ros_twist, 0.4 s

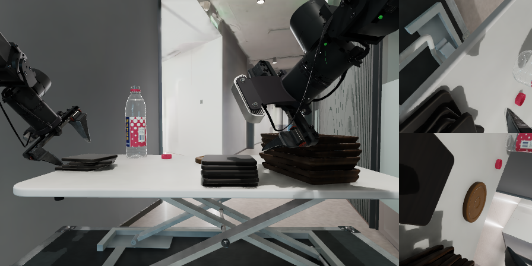R 441 -115 103, 69 46 -57, 47 31 82, 88. L 611 317 37, 57 -36 -74, 64 -38 67, 88. Camera -34 -10 107, 100 1 -4, 1 -100 0

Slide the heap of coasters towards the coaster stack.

right_twist: {linear: {x: 0.000, y: 0.000, z: 0.000}, angular: {x: 0.00, y: 0.00, z: 0.00}}
right_gripper: {position: 0.088}
left_twist: {linear: {x: -0.011, y: -0.046, z: -0.014}, angular: {x: 0.00, y: 0.00, z: 0.00}}
left_gripper: {position: 0.088}
